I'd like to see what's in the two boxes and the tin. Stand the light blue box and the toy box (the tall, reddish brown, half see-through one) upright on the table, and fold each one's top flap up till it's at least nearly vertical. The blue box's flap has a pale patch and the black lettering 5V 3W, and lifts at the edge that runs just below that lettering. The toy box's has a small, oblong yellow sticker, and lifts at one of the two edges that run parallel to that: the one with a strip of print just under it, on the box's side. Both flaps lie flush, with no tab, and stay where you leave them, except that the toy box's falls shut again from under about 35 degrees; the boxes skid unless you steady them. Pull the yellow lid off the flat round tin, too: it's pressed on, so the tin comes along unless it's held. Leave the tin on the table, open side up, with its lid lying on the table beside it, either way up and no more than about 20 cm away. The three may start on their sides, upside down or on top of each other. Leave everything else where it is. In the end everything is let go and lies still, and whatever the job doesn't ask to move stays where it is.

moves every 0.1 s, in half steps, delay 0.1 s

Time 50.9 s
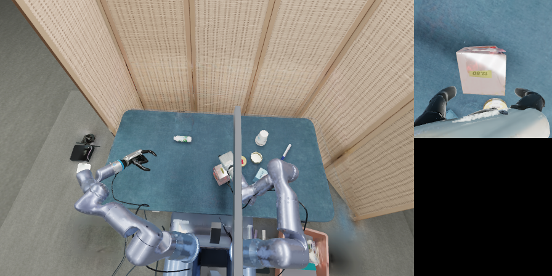C560 R525764359501600501458500591089e567668317 L424751360593528475517526595090e398682299

R481492491500496500500
R486494493
R486494493500496500500
R486494495
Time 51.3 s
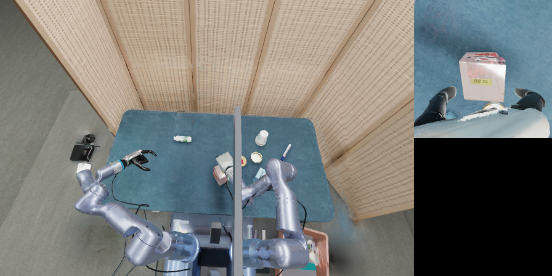C560 R522763358501600501456500590089e565667317 L424751360593528475517526595090e398682299

R486496493500496500500
R490496495
R494498496
hold
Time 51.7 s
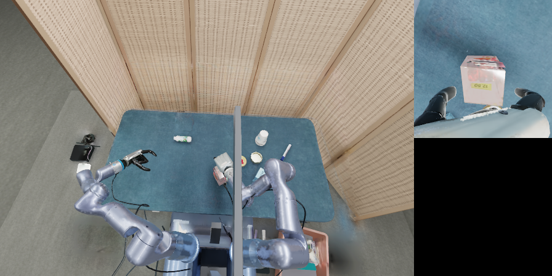C560 R520762356501600501454500589089e564667317 L424751360593528475517526595090e398682299

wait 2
R494512496
R491524493
R491526491
R496522494
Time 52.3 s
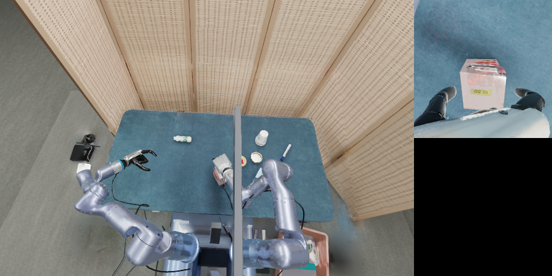C560 R518765355501600501453500589089e562669317 L424751360593528475517526595090e398682299

R498512498
R502510500
R502512502
R502516500
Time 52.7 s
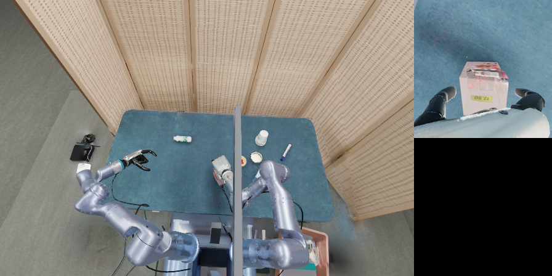C560 R517767355501600501454500589089e561672317 L424751360593528475517526595090e398682299

R502516500
R502516500
R502510500500502500460
R502504502500502500460
